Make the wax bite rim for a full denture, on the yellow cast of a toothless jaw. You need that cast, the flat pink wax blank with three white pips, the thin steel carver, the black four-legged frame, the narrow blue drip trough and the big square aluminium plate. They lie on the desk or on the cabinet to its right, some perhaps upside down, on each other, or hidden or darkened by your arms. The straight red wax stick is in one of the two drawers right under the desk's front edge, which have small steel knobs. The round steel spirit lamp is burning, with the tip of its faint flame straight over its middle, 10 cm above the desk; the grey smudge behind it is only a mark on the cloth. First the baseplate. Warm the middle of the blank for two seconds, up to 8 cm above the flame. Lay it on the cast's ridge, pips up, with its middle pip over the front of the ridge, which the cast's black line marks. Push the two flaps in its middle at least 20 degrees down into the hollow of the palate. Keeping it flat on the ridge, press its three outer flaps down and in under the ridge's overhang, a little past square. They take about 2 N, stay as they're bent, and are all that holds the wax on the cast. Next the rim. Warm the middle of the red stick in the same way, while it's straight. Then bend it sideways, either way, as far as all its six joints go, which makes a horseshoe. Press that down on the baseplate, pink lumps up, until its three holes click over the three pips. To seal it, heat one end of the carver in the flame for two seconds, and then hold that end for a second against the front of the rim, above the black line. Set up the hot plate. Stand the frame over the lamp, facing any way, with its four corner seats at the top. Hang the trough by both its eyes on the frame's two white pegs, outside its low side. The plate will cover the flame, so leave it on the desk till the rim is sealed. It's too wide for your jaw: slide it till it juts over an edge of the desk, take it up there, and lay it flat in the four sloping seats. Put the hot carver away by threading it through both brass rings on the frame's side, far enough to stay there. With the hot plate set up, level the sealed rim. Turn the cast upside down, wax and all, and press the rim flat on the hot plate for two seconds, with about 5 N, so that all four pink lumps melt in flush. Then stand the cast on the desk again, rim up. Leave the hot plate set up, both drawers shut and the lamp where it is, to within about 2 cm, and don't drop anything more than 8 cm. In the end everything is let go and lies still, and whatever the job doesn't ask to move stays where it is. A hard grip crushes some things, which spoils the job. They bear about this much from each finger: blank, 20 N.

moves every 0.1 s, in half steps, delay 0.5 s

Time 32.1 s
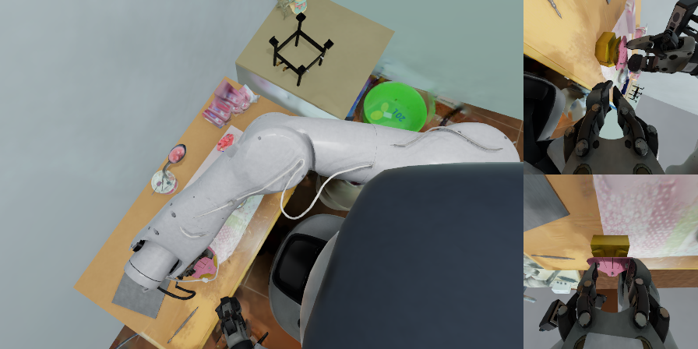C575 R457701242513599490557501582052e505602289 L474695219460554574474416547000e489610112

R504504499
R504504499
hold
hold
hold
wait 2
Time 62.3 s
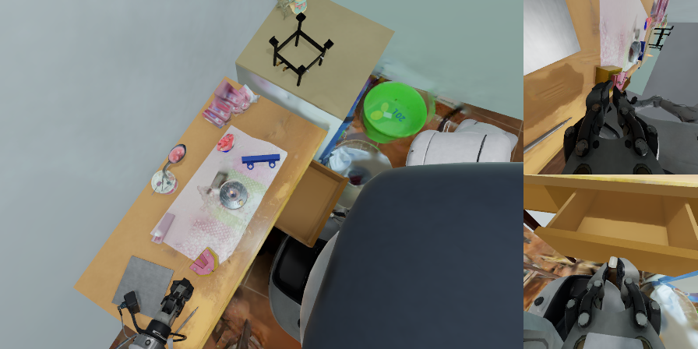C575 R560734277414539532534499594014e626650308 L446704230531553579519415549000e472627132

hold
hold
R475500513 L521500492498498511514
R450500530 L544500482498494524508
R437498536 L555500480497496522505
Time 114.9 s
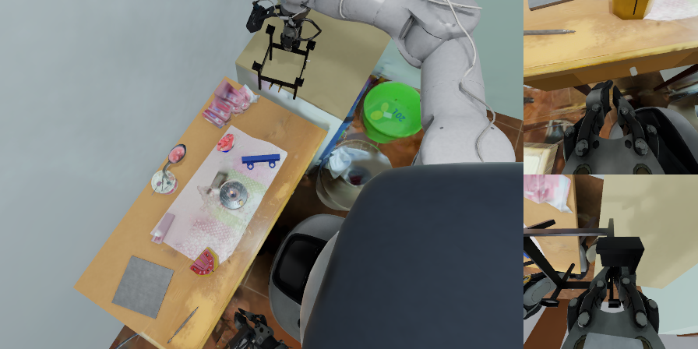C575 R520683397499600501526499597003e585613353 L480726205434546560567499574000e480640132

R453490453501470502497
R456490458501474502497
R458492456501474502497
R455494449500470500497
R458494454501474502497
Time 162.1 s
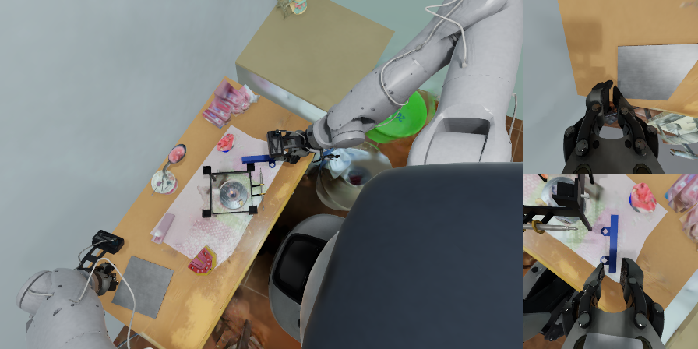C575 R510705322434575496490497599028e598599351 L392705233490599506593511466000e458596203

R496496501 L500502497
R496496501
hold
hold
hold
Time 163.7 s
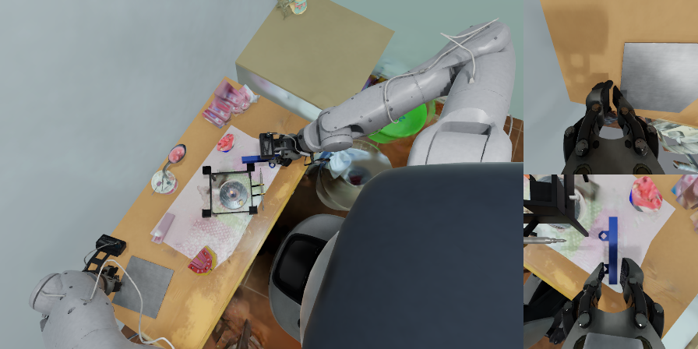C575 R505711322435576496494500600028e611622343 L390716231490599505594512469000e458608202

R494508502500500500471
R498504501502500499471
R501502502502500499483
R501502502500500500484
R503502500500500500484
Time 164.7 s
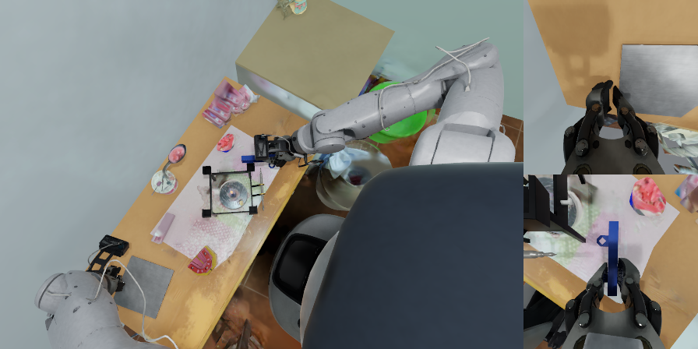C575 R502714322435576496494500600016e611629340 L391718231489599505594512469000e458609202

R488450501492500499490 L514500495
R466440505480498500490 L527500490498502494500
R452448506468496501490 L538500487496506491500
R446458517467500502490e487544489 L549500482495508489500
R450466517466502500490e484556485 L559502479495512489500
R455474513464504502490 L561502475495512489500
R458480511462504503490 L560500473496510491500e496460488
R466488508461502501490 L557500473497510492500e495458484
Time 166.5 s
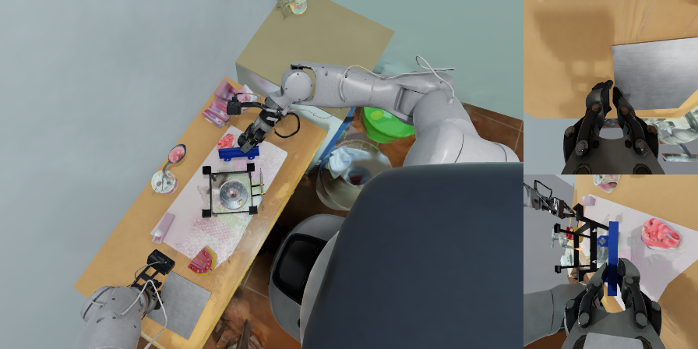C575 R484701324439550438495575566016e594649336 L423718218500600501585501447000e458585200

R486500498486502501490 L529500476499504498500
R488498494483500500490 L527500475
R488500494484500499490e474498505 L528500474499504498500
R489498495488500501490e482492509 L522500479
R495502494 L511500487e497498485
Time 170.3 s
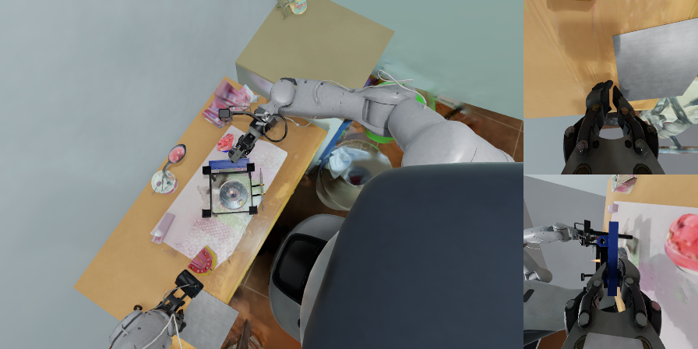C575 R478704314440521423496595529016e580655333 L439713209501600501579500438000e459574193

R503504498
R503504498
R503504498
hold
hold
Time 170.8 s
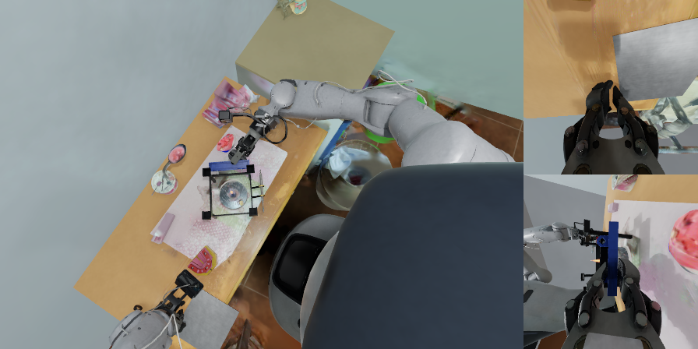C575 R478704313440521423496596529016e580655333 L439713209501600501579500438000e459574193

hold
R500502500
R500506500
R501504502
hold
R499500498
R499498496
R499498496
R501500494
hold
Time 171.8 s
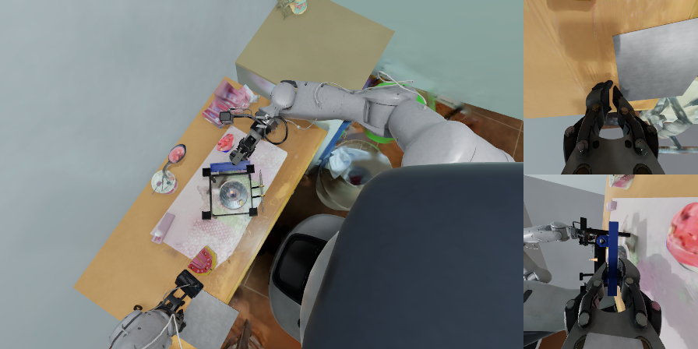C575 R478705313440522423497596529016e580656333 L439713209501600501579500438000e459574193

hold
hold
hold
R500502503 L507476482510506507514
R500504503503500498490 L514454468522510516508
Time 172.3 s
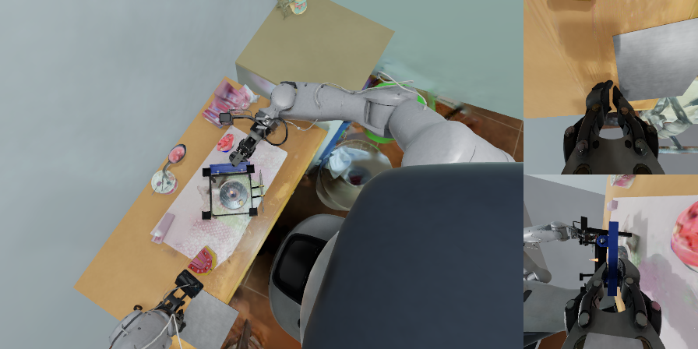C575 R478705312440521423496596529016e581656333 L439713209501600501579500438000e459573192

L517460465515506511505
R498498501503500500506 L517460465515506511500
L513450463522510516505
L516460464515506511505
R500500500500500500514 L517460465517506513509e517468443
R500500500500500500507 L517450463523510518507e523466433
L515466467515504511500
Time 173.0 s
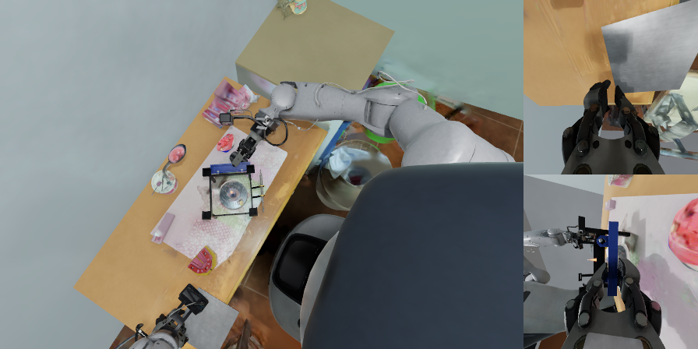C575 R478705312440523423497595531016e581655333 L441705204491598516573518434007e462565183

R499500508 L519474469515506511507
R499500516 L524468468524512519507
R497498522 L536476458526510518508
R495498521 L538486460526510518505
R495494524 L541500465526510518500
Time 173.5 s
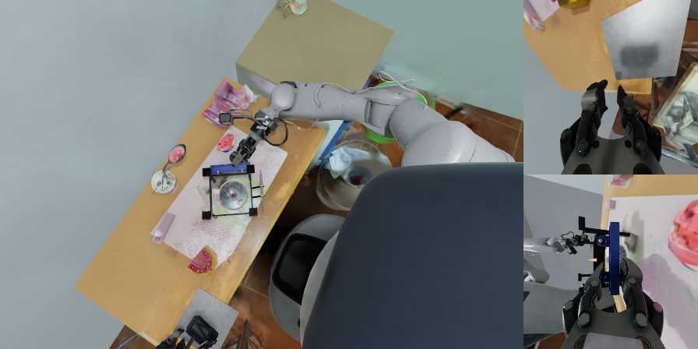C575 R478705312440523423497595531024e581655333 L445694195481592533565538434016e465558170

R495490526 L547512466525510517500e480566423
R493478538 L551528472523510515500e501578370
R493468545 L545530480527508520500
R494476532 L548536484530508520500
R495490514 L551544485529510519500e577606349
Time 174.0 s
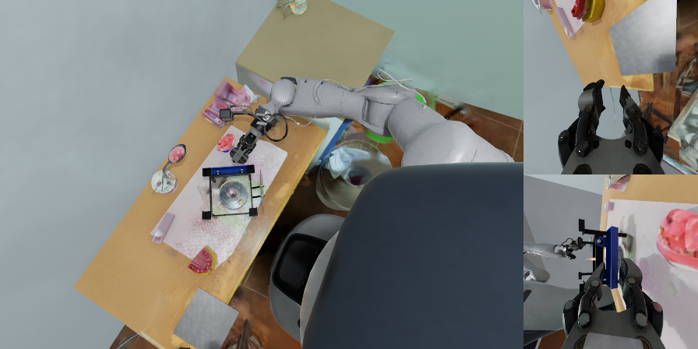C575 R479705317441524423498595531024e579655334 L452687189469574559546566441026e466563157

L545546487527508520500e606606357
L535542490527506520500
Re497488510 L524546492522504516500
Re498488511 L512548493519502516500
L498544497517498513500
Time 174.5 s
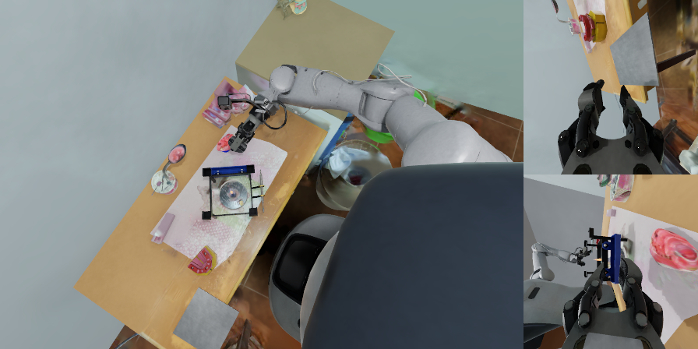C575 R478701323440523423497595531024e577653336 L467694185467552579527585455026e473585129

L489538498512496509500
L488530501509498506500
L494518499e547538503
L494516499502498503500e545534504
L493516498504496505500
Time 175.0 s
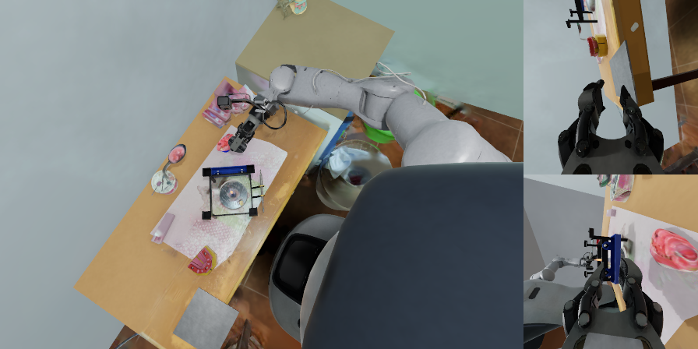C575 R478701324440523423497595531024e577652337 L475705184467530590512595473026e502610106

Re497488510 L494518499
Re497488510 L494516499504500502500
R503502500 L497516500e533532511
L497518500503498500500e539534513
L492512496504496502500
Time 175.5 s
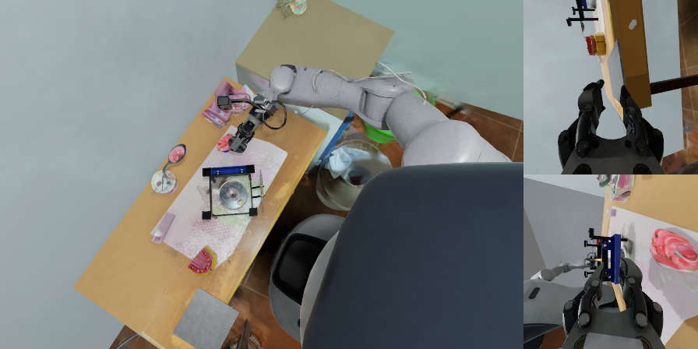C575 R478701323441523423497595531024e577651337 L474710185465523591509597479026e517622106

L495508496
L496504498
hold
hold
hold
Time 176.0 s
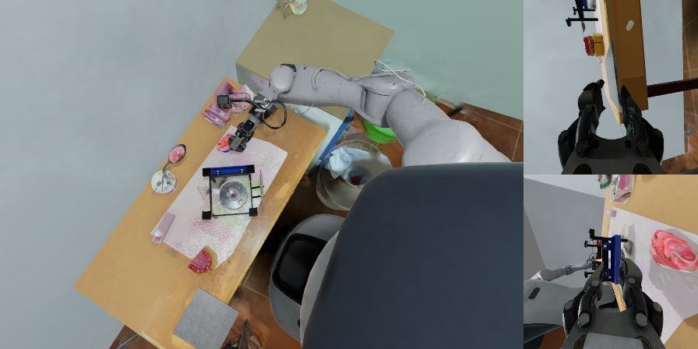C575 R478701324440523423497595531024e577650338 L474714185465519592508598482026e522629108

hold
hold
hold
hold
R499492498513494508500 L491506522
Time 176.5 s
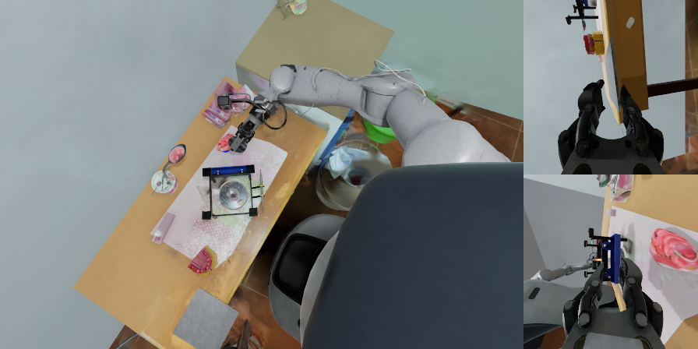C575 R478701323440523423497595531024e577649339 L473714185464519591508598482026e523631109

R498484497527486513500 L483510545
R496478495531484515500 L482504546
R496476495532486516500 L484500536e525528517
R498478494531484515500 L489502525e528524514
R499478496531484515500 L485498521
R496478495532486516500 L491498512
R498478494532484516500 L495496504
R498476497531484515500e508496501 L497498500500500500474e516506505
R496474498531486515500e510498500 L497498500500500500474e522508506
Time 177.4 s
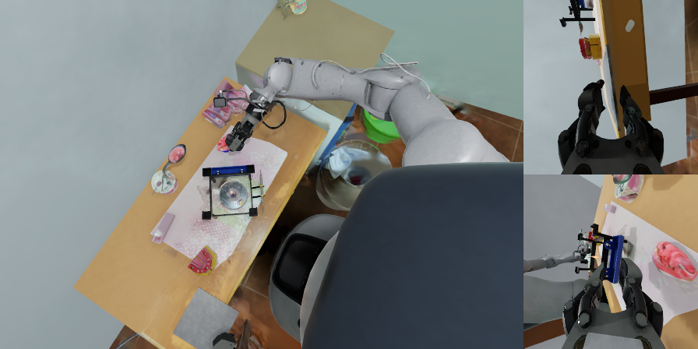C575 R477696322447536424480582553024e579646341 L470717194465520591509598482026e525636112

R495476494531486515500 L497498500500498500485
R498480491531484515500 L499500498500498500493
R498478494532484516500 L502502499500500500493
R496476495532486516500 L502502499500500500493
R496476495532486516500
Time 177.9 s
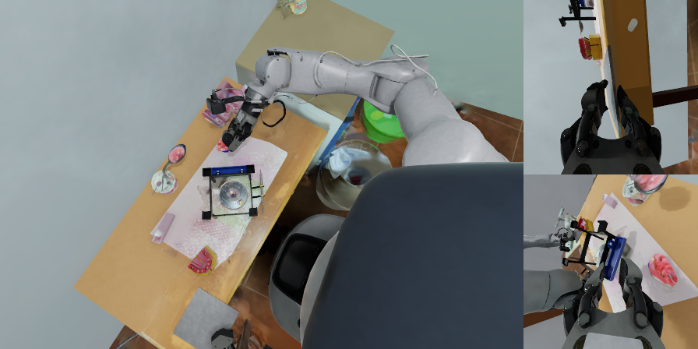C575 R476691322451551429461560570024e581643343 L469716195465519592508598482008e528638113

R498478497531484515500 Le523510508
R498478497528486514500e504502499 Le524510509
R496480498524488512500e503502498
R498486494519490509500
R498490494519492509500
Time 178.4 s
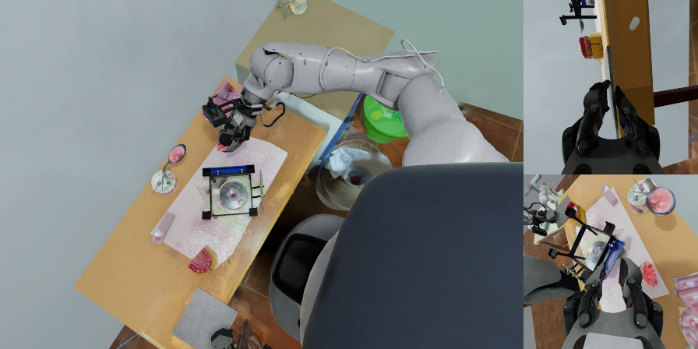C575 R475686320452563439445532577024e583641344 L469716195464519591508598483008e530639114

R498486497520492510500
R500486497520490510500 Le522510509
R500492497512494506500 Le523510511
hold
hold
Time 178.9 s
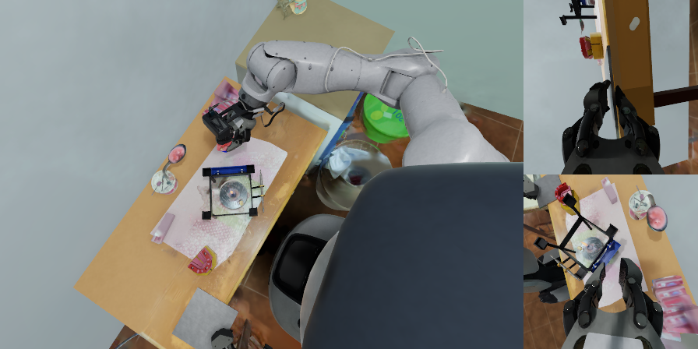C575 R474681319451570449435509575024e584640345 L469716195464519591508598483007e532640115

R501504502
R501504502
hold
hold
hold
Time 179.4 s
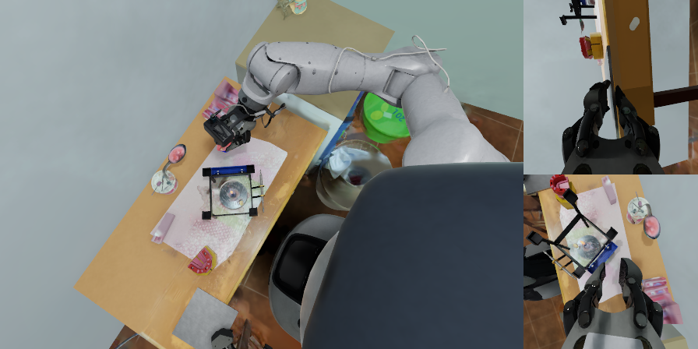C575 R474679319450572453431499572024e584639345 L469716195464519591508598483007e534641116

hold
L500486500
L500472500
L498460501
L498454504
L498438507501502502495
L499424508e513454478
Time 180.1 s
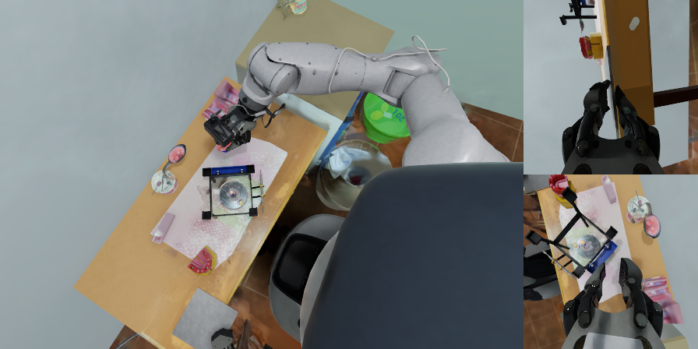C575 R474679319450572453431499573024e585639345 L469716195464520591509598482007e535640115

L499408523505506504500e509452478
L501404532505510504496
L502402540504512502496
L503400545506514501496
L505404551506516501496
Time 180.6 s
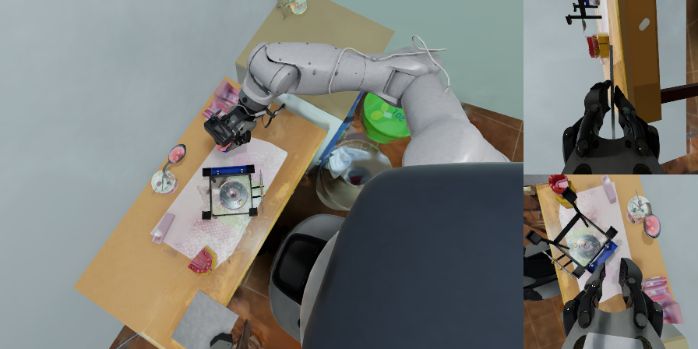C575 R474679319450572453431499573024e585639345 L469705195465522591510598480005e535631110

L505412554506516501496
L508428561506520501496e447476489
L509444570506522501496e430488492
L506464552506516501496
L509474556506516501496
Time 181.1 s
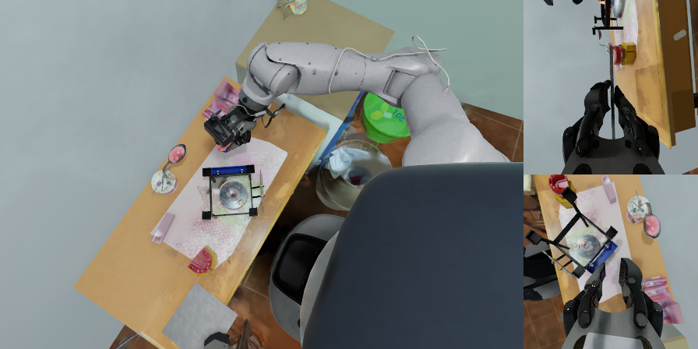C575 R474679319450572453431499573024e585639345 L470684203474522594510598480005e532620106

L508484568506522498496
L509480566507520500496
L506484565506520501496
L509486573507524500496e449554528
L504482566508520501496e463556530
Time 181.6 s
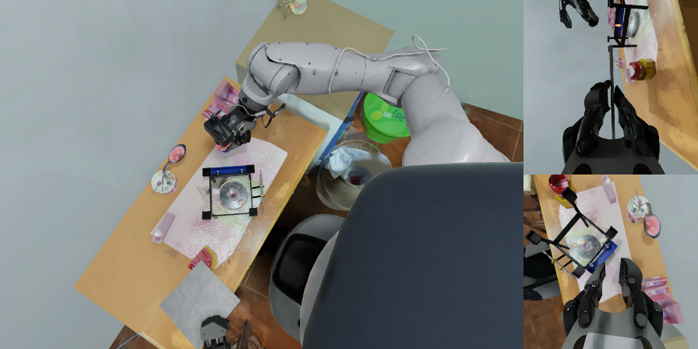C575 R474679319450572453431499573024e585639345 L472675216488521597509598480005e520618105

L503482568507520500496
L506484575507522500496
L504480569508518501496
L505480568509520498496
L507482574509522498496
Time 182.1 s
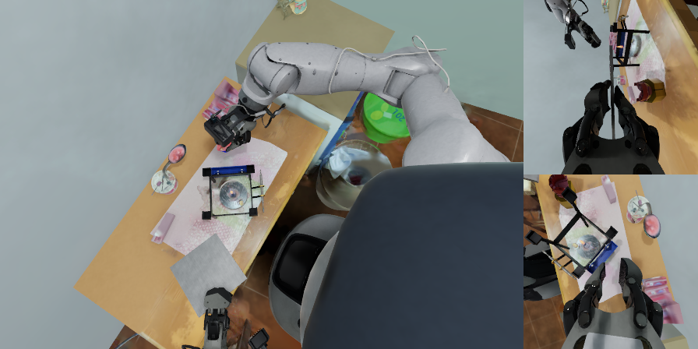C575 R474679319450572453431499573024e585639345 L474675232507519598508598480005e507628110

L504482566507518500496
L505482568507520500496
L507486574507524500496
L507484567507520500496
L506490565507518500496
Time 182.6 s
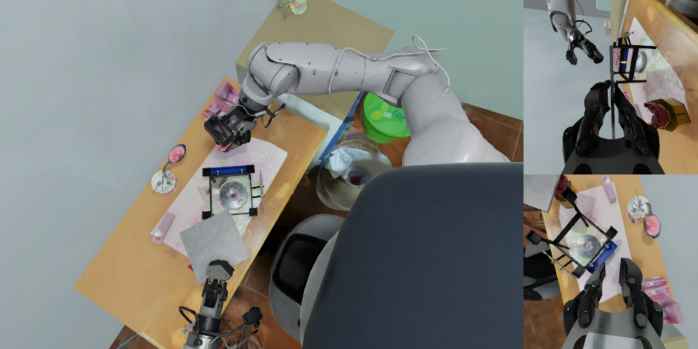C575 R474679319450572453431499573024e585639345 L476675248526517595507598481005e501644122

L507498567506522498496
L508498561506520498496
L504500552506514501496e481518569
L504504542506512501496
L504502536506510498496
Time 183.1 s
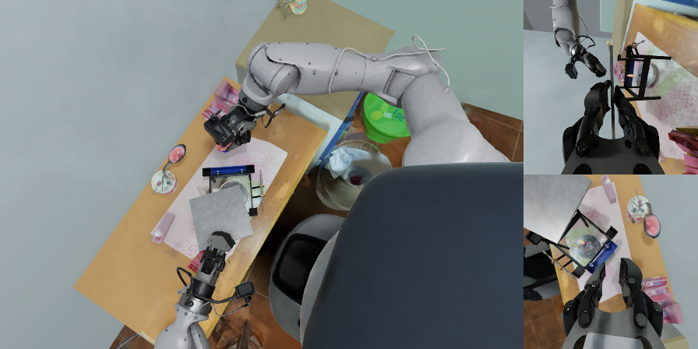C575 R474679319450572453431499573024e585639345 L478675264542514590506598482005e493654139

L504498529504508499496
L503496525504508502496
L503494520506506501496
L501498514506504501496
L503502508
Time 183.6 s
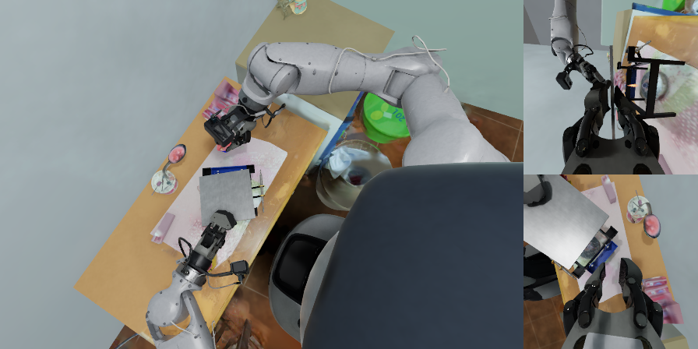C575 R474679319450572453431499573024e585639345 L479679275554512584506598482005e487659155

L502502506
L502500506
L502498506
L502492506
L502488503
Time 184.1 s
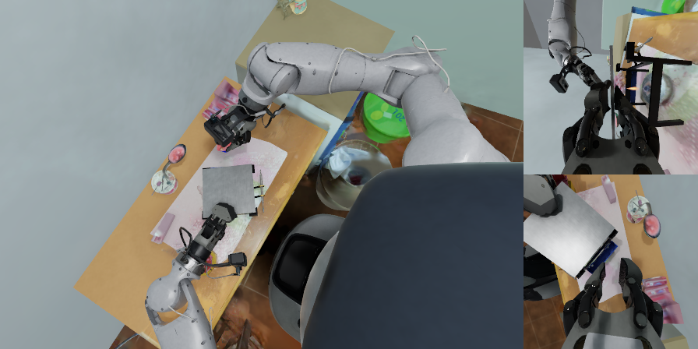C575 R474679319450572453431499573024e585639345 L479682279557511582506598483005e486660161

L502486503
L502488503
L502488503
L502490503
L501492502
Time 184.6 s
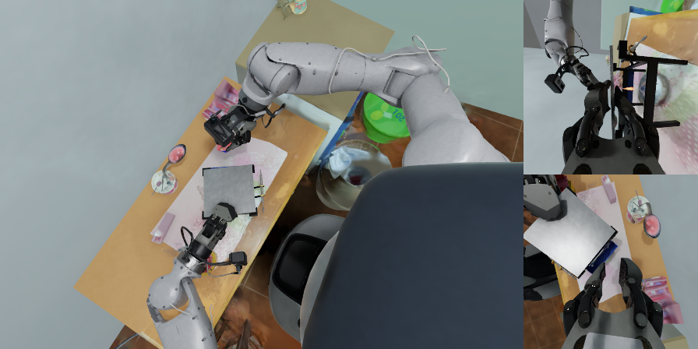C575 R474679319450572453431499573024e585639345 L479684279557511582506598482005e486660162

L501496502
hold
hold
hold
hold
L500504500500504500496
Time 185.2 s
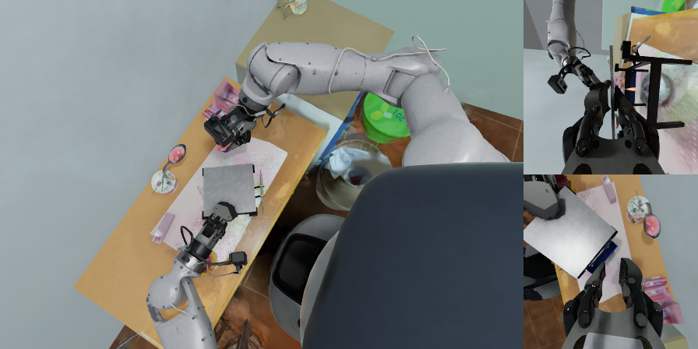C575 R474679319450572453431499573024e585639345 L480682280557510582505599484005e486660162

L500510497
L498514497
L499514496
L496510498
L493508498
L493508498498500501496
L496510498499500506496
L499512498499502508496
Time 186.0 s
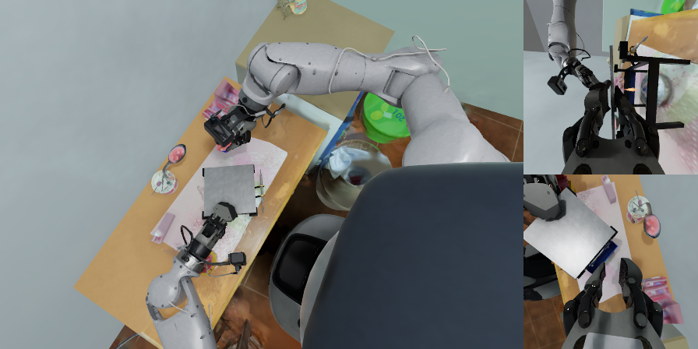C575 R474679319450572453431499573024e585639345 L480683279558510581505599485005e485660163

L499512498498502507496
L497508500
L498506497
L498504497
L499504498
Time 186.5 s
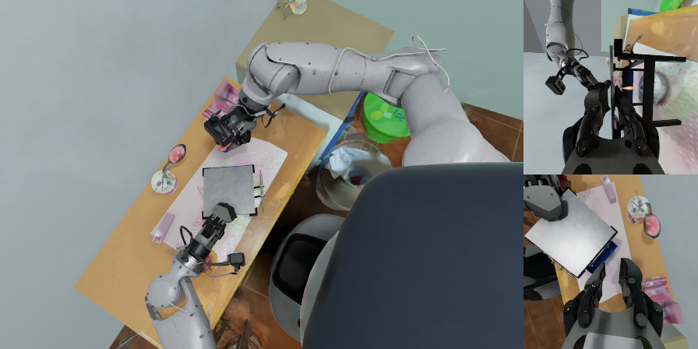C575 R474679319450572453431499573024e585639345 L479685279559512580502599484005e485660163

L499504498
L499504498
L499504498
hold
L499502498500498500514
L499502498500498500513
L500500500500500500510
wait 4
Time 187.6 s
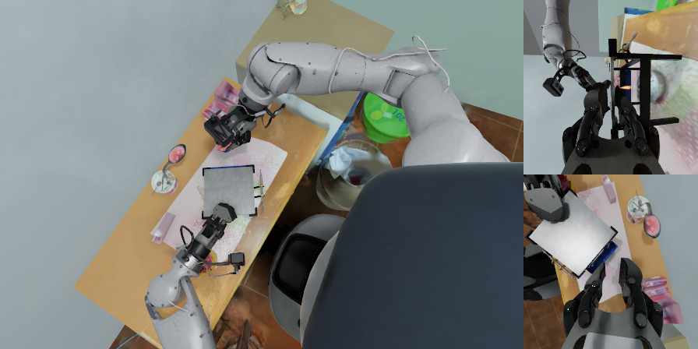C575 R474679319450572453431499573024e585639345 L479686279559513580500599484015e484659163

L487498482
L474494465
L462492448497498500500
L460488442496498498500
L470492455
L472486456489498488530
L470478450481496477530
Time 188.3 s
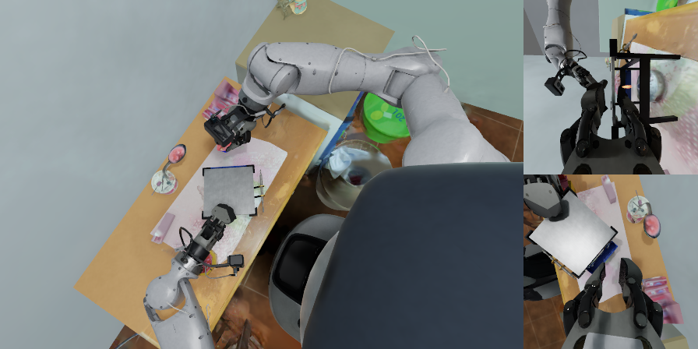C575 R474679319450572453431499573024e585639345 L477685276559513580500599484016e484659161

L476484463487496485519
L481488467485498486531e483476473
L479486458478496477528e479470468
L474496457473494473529
L480504463473496473515
